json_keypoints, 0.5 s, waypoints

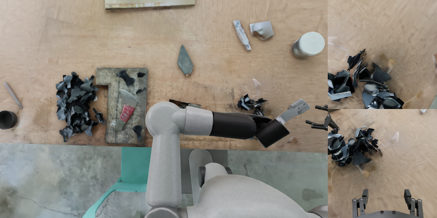R 299 -402 134, 39 58 -71, 82 -57 -3, 69. L 257 -187 92, 6 -34 -94, -78 -60 16, 50. Camera 301 192 855, 4 8 -100, -1 -100 -8
{"right": {"points": [252.5, -472.0, 219.8, 262.1, -376.3, 135.2, 335.3, -427.6, 132.8]}, "left": {"points": [249.4, -146.3, 205.0, 230.0, -207.7, 97.9, 284.4, -165.6, 86.6]}}

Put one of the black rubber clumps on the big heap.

{"right": {"points": [252.5, -471.9, 219.7, 262.2, -376.3, 135.1, 335.4, -427.6, 132.8]}, "left": {"points": [250.7, -128.6, 268.0, 234.4, -188.5, 160.6, 283.8, -150.5, 150.4]}}
